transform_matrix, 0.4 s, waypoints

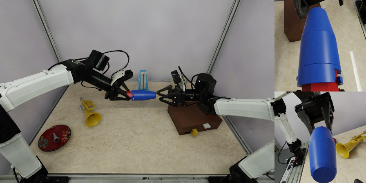R 272 -100 267, -2 100 0, 94 2 -34, 71. L 273 50 271, 0 -82 -57, -100 1 -1, 34. Camera -170 7 659, 77 0 -64, 0 -100 0
right matrix: 0.343 0.939 -0.018 0.272 0.008 0.016 1.000 -0.100 0.939 -0.343 -0.002 0.267; gripper: 0.071
left matrix: -0.011 -1.000 -0.003 0.273 -0.573 0.009 -0.820 0.050 0.820 -0.008 -0.573 0.271; gripper: 0.034

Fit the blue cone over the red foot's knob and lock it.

right matrix: 0.347 0.938 -0.022 0.275 0.003 0.022 1.000 -0.055 0.938 -0.347 0.005 0.270; gripper: 0.072
left matrix: -0.010 -1.000 -0.002 0.272 -0.575 0.008 -0.818 0.050 0.818 -0.007 -0.575 0.270; gripper: 0.000
